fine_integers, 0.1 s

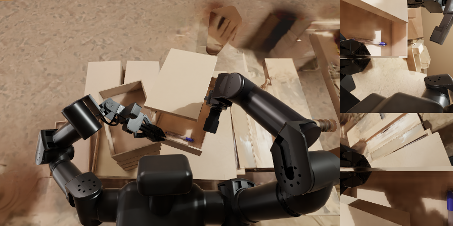R 410 -213 508, 31 -11 -94, 31 95 -1, 6. L 252 14 525, -26 -78 -57, -95 31 1, 6. Camera 1 -33 1341, 40 2 -91, 2 -100 -1
41039,-21312,50830,4362,27715,-878,570,25183,1432,52492,13292,-18286,6854,593

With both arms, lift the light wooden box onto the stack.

41882,-19865,51209,4001,27708,-667,0,25210,2300,52701,13633,-18167,7091,0
